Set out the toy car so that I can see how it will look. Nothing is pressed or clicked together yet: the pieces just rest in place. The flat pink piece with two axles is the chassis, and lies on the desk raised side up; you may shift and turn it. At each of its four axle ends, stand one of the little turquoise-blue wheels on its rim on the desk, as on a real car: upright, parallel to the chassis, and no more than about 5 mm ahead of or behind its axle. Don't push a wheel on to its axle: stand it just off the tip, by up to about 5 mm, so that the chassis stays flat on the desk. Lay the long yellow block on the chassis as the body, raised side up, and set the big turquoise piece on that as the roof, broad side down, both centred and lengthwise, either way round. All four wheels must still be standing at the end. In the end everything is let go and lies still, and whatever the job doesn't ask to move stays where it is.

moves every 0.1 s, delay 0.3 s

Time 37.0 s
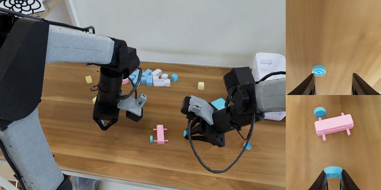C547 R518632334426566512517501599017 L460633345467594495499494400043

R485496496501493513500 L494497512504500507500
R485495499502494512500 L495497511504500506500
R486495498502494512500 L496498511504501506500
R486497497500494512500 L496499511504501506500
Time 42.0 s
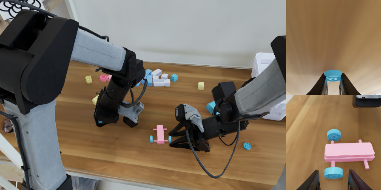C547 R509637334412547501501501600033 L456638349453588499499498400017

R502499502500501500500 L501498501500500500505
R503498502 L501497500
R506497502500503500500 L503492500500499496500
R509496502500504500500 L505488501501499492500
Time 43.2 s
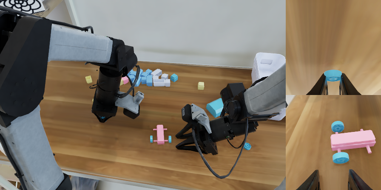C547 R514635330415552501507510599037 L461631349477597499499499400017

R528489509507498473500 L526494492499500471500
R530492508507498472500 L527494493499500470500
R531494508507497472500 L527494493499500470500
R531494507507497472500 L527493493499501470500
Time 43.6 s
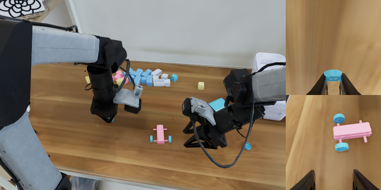C547 R521630330429570499508509599043 L467632347502600498500498400017

R532494507506498472500 L528492492499501470500
R533493507506498472500 L528491493499501470500
R534493507506498471500 L528491493499500470500
R535493507506498471500 L528491493500500470500
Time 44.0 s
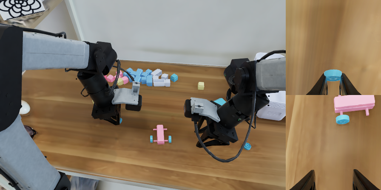C547 R529630329450586496506508600043 L474633346528596498500498400017

R536493506506498471500 L528490492500500470500
R536492506506499471500 L528489492499500469500
R536492506506500471500 L527488493499500469500
R536491507506500471500 L527489492498500469500
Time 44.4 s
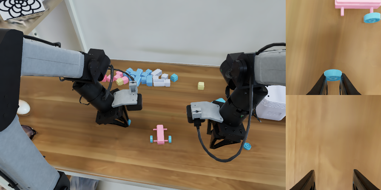C547 R538631328475597494503507600043 L481634344552585499500498400017

R537491507506501471500 L525492491496500471500
R537491507506501471500 L523495489494500474500
R535493506506501472500 L519497490493499478500
R533494505505501474500 L516497491492499482500
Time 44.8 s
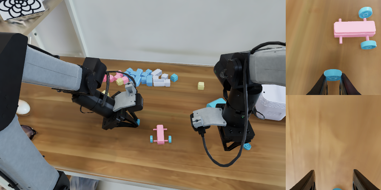C547 R548632326502600493502507600043 L489634344573568502499504400017

R528496503504501478500 L513497491492499485500
R524500501502501481500 L510497492492500489500
R520503499502501484500 L507497492493500492500
R517505498501501486500 L506496494494500493500
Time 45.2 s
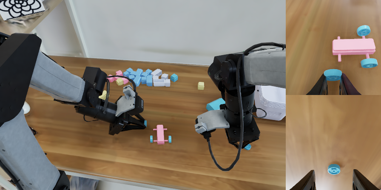C547 R556631327525597497501503600043 L493635344583555503500504400017

R515505498502501488500 L505496495495500494500
R514504500502501489500 L505497495495500494500
R514504499502501489500 L505497495496501494500
R512504499502501490500 L505498494496501495500
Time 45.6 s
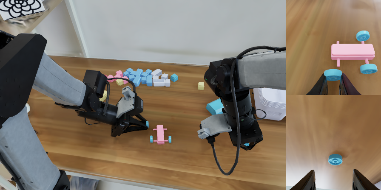C547 R560632327537593496501504600043 L494635343586552502502501400017

R510502499502501493500 L505497494496501495500
R507500500502501495500 L504497495496501496500
R506499500502501496500 L504497494496501496500
R505499500502501496500 L504496495496501496500
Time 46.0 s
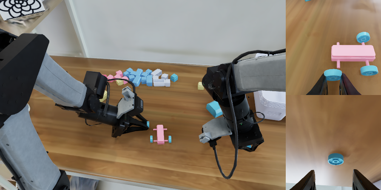C547 R563634326543590495501505600043 L495635343586550502502501400017

R505499500503501497500 L504496495496501496500
R504499500502501497500 L503497496497501497500
R502499500 L502498497
R501498501 L501499498
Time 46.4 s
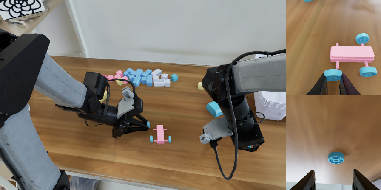C547 R563634326545589496502504600043 L495635343587549501502499400017

hold
hold
hold
hold
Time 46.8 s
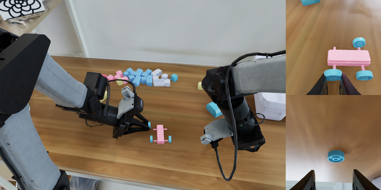C547 R564634326547588497502503600043 L496634342588547500501497400017

R499503501 L501503500
R499506502 L501505500
R499507501 L501505500
R500509499 L501506500500501500500
R500511498 L502506501
R501511497 L502505501
